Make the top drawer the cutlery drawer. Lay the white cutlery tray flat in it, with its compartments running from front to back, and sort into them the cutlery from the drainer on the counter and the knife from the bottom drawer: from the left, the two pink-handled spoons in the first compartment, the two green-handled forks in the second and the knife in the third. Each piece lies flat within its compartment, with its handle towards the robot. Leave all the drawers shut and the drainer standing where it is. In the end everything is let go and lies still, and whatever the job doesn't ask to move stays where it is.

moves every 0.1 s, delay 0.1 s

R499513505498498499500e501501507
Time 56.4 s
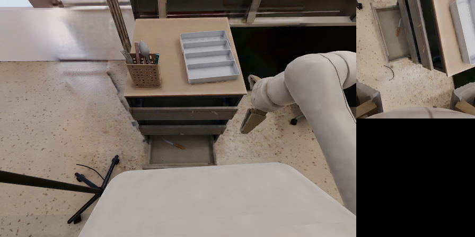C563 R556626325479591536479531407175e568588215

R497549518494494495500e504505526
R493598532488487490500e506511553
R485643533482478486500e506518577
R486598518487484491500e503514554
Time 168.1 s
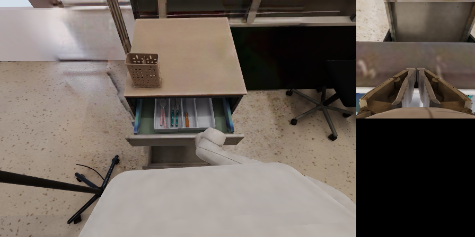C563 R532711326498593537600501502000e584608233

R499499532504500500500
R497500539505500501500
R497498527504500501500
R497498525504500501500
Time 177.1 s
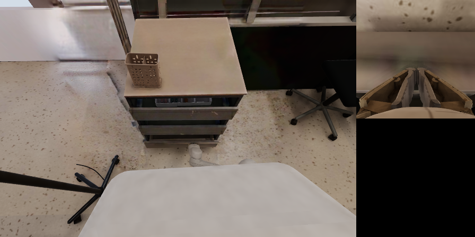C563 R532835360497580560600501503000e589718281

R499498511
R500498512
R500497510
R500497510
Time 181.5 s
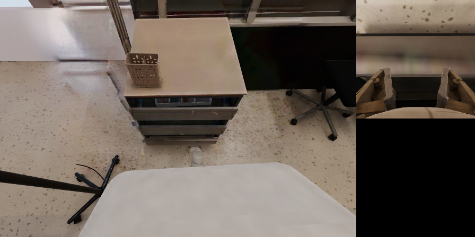C563 R532821349498580560600501502080e597709274

hold
hold
hold
hold
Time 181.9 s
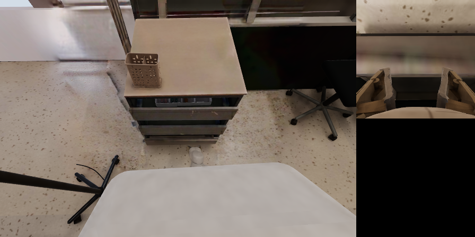C563 R532821349498580560600501502080e597709274

done
